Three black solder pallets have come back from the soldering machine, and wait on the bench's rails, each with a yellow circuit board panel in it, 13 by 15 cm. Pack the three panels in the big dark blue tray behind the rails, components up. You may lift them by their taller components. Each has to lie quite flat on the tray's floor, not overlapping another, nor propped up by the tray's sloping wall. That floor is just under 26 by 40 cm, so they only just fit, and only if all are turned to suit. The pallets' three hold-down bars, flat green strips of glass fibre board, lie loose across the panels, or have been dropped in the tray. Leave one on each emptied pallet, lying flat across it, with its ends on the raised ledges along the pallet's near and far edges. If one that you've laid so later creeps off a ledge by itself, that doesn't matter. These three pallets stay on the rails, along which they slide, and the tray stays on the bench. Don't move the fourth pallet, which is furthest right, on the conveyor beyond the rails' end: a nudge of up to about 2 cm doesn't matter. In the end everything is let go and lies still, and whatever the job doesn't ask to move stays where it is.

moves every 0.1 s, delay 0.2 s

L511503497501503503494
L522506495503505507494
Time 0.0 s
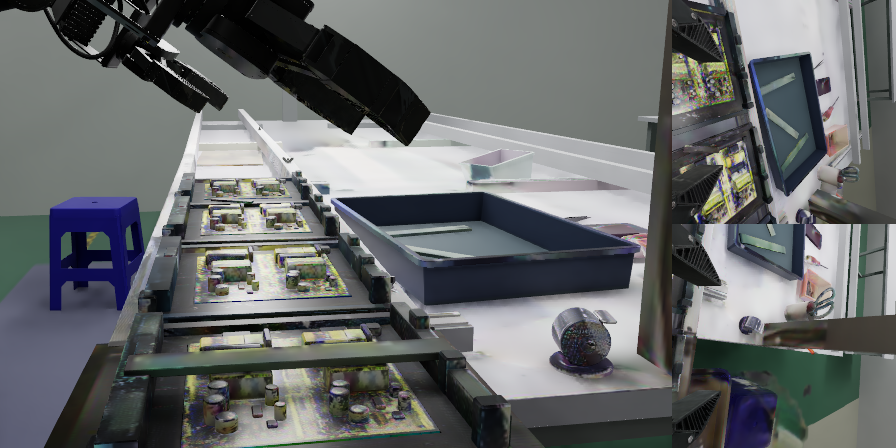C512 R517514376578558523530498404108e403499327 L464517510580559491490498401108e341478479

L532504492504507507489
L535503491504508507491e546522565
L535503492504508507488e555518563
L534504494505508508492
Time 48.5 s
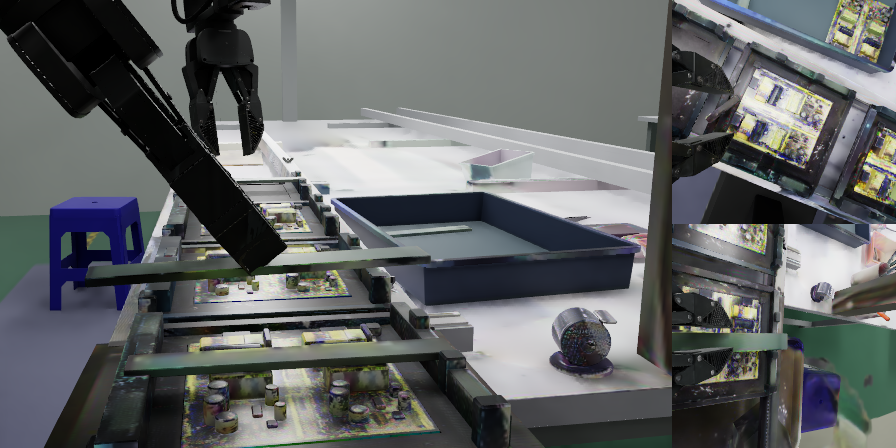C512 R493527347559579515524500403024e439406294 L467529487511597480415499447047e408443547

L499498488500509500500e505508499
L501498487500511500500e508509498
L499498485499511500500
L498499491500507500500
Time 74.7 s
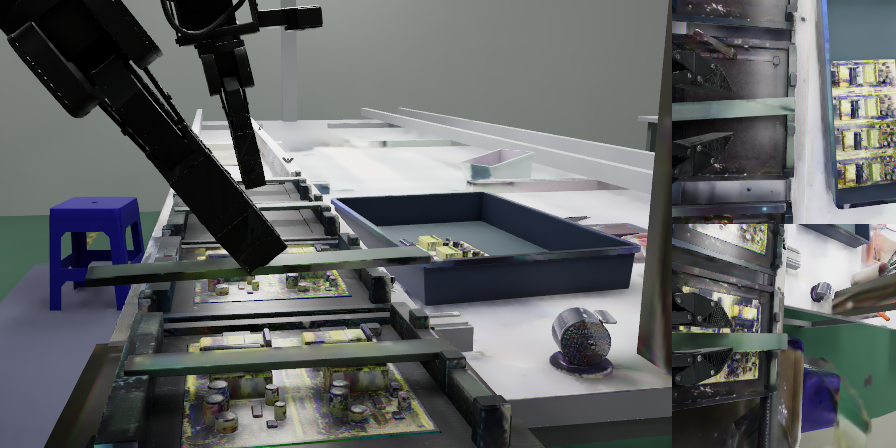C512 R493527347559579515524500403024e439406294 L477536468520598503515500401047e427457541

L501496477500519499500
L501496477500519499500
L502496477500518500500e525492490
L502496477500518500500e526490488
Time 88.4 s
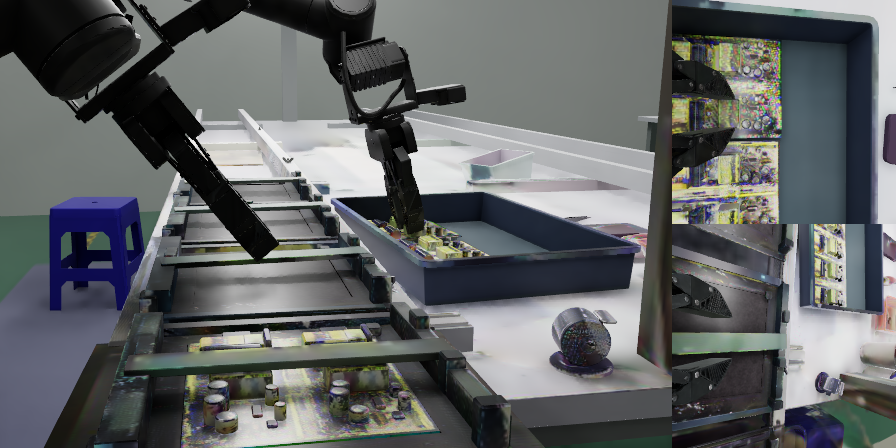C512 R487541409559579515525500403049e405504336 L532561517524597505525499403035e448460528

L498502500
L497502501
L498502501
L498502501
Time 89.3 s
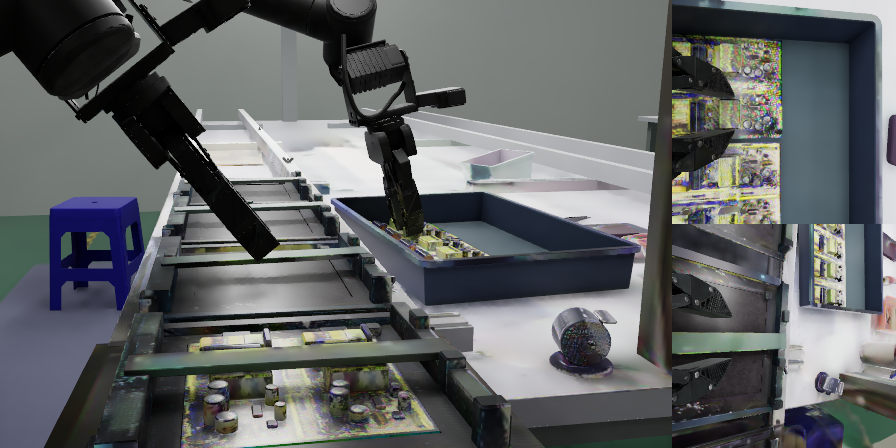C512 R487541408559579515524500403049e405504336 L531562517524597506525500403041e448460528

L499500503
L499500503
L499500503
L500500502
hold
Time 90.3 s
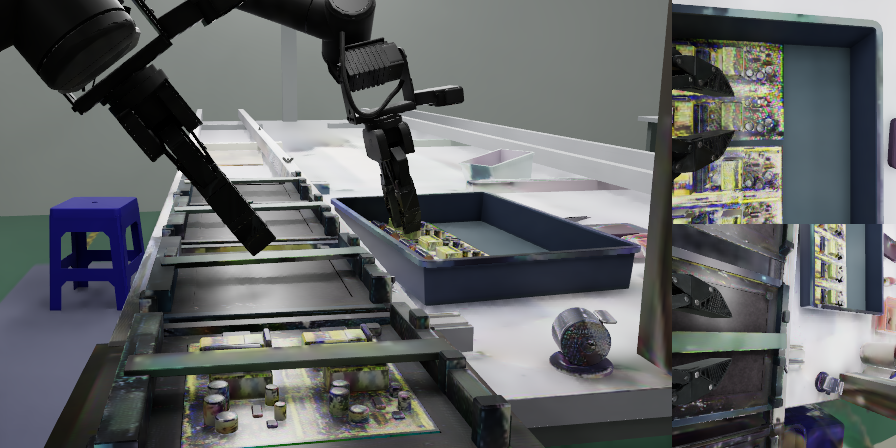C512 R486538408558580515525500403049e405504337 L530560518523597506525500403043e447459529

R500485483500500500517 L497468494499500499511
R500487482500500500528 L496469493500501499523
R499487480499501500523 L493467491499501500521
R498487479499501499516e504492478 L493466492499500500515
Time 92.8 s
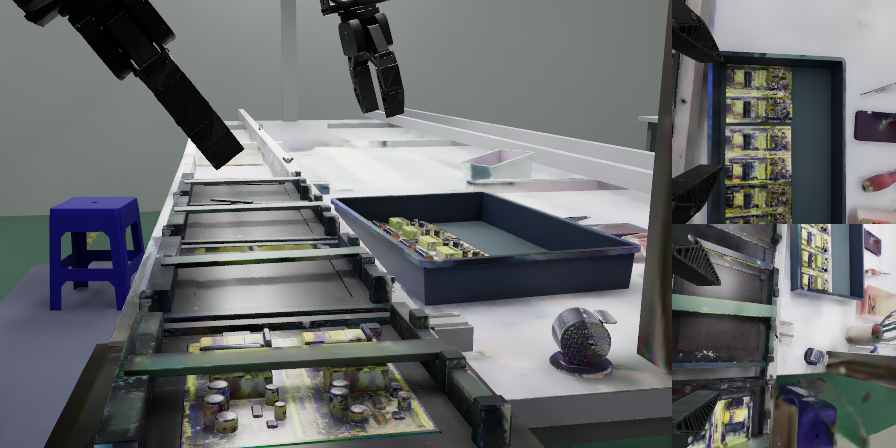C512 R485523393559579515524501403109e410498321 L521523512524597506525500403108e435449540

hold
hold
hold
hold
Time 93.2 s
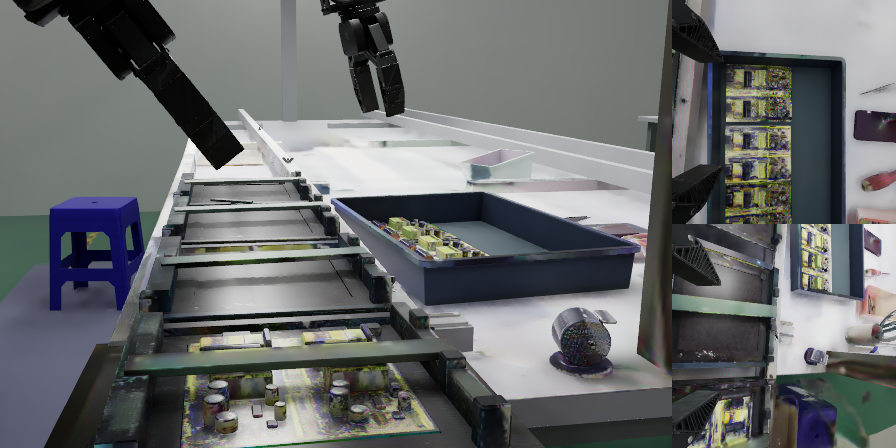C512 R485523393559579515524501403109e410497321 L521523512524597506525499403108e435448540

hold
hold
hold
hold
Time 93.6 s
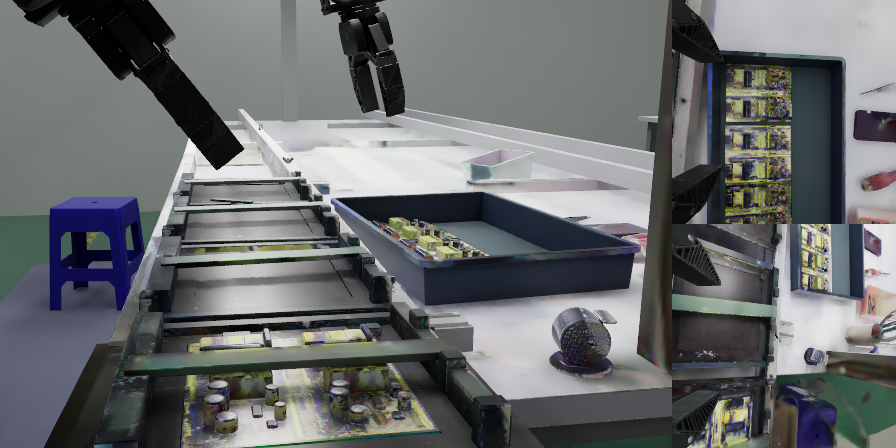C512 R485523393559579515524501403109e410497321 L522523512524597506525499403108e435448540

hold
hold
hold
hold
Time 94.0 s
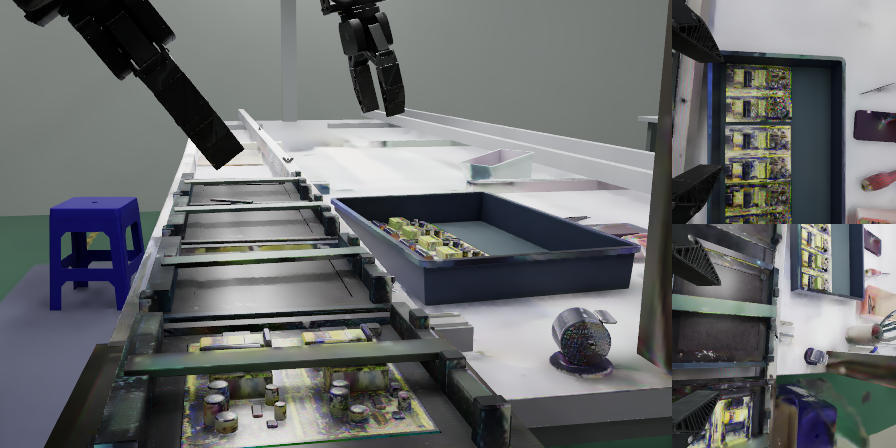C512 R485523393559579515524501403109e410497321 L522523512524597506525499403108e435448540

done
